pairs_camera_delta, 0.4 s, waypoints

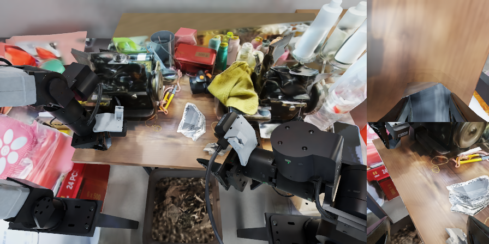R 61 59 400, -70 -16 69, 56 -72 40, 71. L -234 59 541, 16 54 83, 15 82 -56, 35. Camera 515, -4 -52 -86

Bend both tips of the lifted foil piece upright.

R: position x=+0 y=+1 z=+0 rotation rx=-0.1 ry=+0.0 rz=+0.0 grip=+1 | L: position x=-8 y=+3 z=+12 rotation rx=+2.8 ry=+0.8 rz=+1.3 grip=-4
